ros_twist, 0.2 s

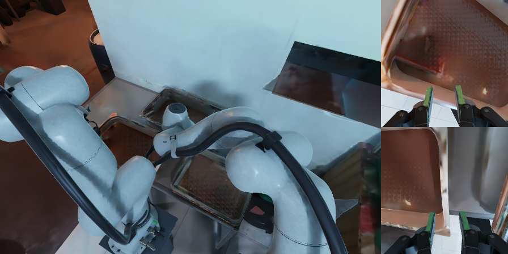R 315 332 158, -12 20 -97, 1 -98 -21, 41. L 219 711 149, 24 -15 -96, 49 -84 25, 38. Camera -90 -27 1066, 53 28 -80, 46 -89 0

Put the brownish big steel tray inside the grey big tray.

right_twist: {linear: {x: -0.001, y: 0.000, z: -0.003}, angular: {x: -0.03, y: 0.01, z: 0.02}}
right_gripper: {position: 0.041}
left_twist: {linear: {x: 0.061, y: 0.109, z: 0.008}, angular: {x: 0.07, y: -0.04, z: -0.44}}
left_gripper: {position: 0.038}
